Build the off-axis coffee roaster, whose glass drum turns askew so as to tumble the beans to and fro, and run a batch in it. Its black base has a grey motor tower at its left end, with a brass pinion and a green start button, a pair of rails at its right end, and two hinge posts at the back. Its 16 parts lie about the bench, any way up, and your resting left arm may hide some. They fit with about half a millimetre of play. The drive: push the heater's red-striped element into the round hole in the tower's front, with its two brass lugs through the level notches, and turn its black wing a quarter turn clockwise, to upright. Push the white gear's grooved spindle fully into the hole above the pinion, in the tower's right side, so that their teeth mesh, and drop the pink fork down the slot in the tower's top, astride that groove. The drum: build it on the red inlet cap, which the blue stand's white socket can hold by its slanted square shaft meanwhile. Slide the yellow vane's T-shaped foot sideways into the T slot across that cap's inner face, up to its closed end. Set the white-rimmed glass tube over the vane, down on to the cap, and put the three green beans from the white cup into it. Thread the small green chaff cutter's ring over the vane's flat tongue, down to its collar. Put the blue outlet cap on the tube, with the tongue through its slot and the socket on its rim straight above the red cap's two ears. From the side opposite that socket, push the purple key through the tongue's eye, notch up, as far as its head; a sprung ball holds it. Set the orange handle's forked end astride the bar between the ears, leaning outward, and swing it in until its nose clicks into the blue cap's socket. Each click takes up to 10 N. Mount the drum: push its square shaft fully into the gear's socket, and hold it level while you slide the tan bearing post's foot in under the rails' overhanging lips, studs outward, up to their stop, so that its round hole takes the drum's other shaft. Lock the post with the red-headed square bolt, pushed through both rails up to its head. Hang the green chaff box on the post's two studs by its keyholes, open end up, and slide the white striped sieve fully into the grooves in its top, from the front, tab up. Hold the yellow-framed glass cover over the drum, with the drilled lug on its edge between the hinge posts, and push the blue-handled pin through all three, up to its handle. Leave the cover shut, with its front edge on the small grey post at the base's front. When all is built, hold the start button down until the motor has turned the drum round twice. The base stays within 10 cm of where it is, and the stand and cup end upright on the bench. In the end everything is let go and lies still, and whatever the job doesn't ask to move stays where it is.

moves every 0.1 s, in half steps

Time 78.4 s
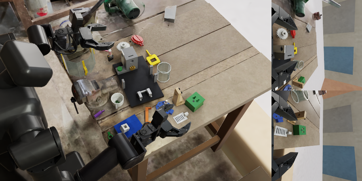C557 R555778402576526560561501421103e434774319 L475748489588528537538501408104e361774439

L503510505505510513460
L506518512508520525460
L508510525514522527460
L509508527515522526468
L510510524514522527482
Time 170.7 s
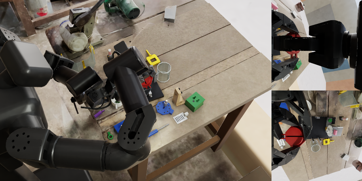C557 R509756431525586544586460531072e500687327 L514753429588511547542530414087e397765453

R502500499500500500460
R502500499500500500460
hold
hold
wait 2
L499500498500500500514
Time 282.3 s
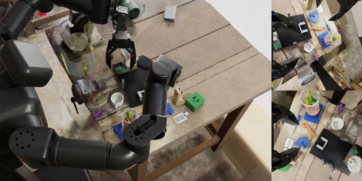C557 R525773414494600505559499581079e501699331 L482760445495591459400494499084e402698493

R520544512496494497500
R528554520495492494500
R527564518493492495500
R518544513496494496500
R513536509
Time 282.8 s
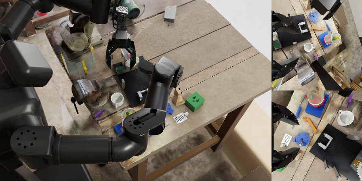C557 R530784418498600501554500584079e500703339 L482760445495591459400494499084e402698493

R511536508499496498500
R509536504
R508530503499498498500
R508524503
R505520502499498498500
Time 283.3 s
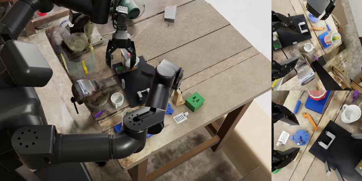C557 R532791419499600500553500585079e499707343 L482760445495591459400494499084e402698493

R505518502
R504516503499498498500
R505516502
R504516504499498498500
R503512501
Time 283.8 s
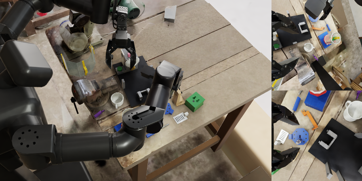C557 R533795420500600500552500585079e498708345 L482760445495591459400494499084e402698493

R500506500
hold
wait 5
R503512501
R503522501
R500526500
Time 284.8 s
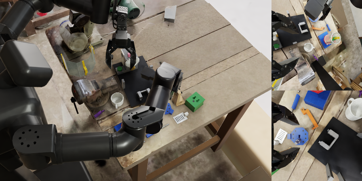C557 R534798420501600500552500586079e498710345 L482760445495591459400494499084e402698493

R500522500
R500514500
R500510500
R501512502
R501516502
